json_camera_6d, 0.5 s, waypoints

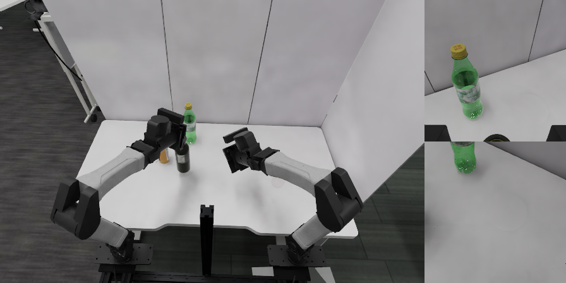R 102 91 1020, -28 -4 96, 89 -39 24, 55. L -123 -11 995, 40 -34 85, 89 35 -28, 26. Camera 968, 2 -66 -75
{"right": {"position": [0.102, 0.091, 1.020], "rotation": [-0.367, -0.918, -0.151, 0.886, -0.395, 0.244], "gripper": 0.055}, "left": {"position": [-0.123, -0.011, 0.995], "rotation": [0.204, -0.870, -0.448, 0.893, 0.353, -0.278], "gripper": 0.026}}

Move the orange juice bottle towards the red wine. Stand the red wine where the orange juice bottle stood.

{"right": {"position": [0.228, 0.115, 0.996], "rotation": [-0.148, -0.985, 0.090, 0.989, -0.147, 0.019], "gripper": 0.047}, "left": {"position": [-0.008, -0.079, 1.045], "rotation": [0.225, -0.844, -0.487, 0.832, 0.427, -0.355], "gripper": 0.000}}
